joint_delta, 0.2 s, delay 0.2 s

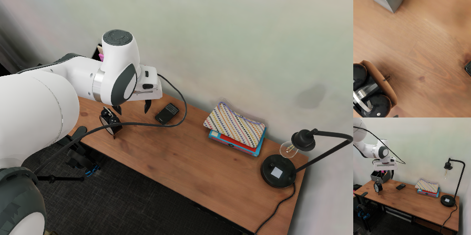R joints 12 17 -2 -117 1 133 22, 572 97 169, -6 2 -100, 53 -85 -5, 78. Camera 267 -212 929, 41 19 -89, 43 -90 0

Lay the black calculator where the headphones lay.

R498575473548527538666501
